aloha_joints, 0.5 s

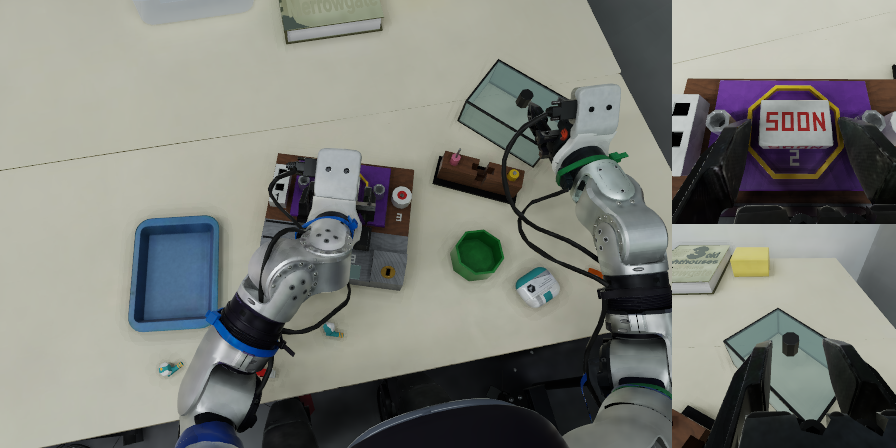R joints -25 -44 -10 7 39 35 1, 409 -321 113, 94 -9 -34, -10 -100 0, 33. L joints -53 12 -33 5 -69 55 51, 374 -31 68, 71 -27 -65, -36 -93 0, 60. Camera 104 41 686, 34 -8 -94, -23 -97 0
[-0.930, 0.204, -0.568, 0.086, -1.200, 0.961, 0.884, 0.74, -0.437, -0.760, -0.175, 0.115, 0.686, 0.616, 0.011, 0.41]

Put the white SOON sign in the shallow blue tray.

[-0.930, 0.204, -0.572, 0.087, -1.190, 0.955, 0.875, 0.06, -0.437, -0.760, -0.175, 0.115, 0.686, 0.616, 0.011, 0.41]
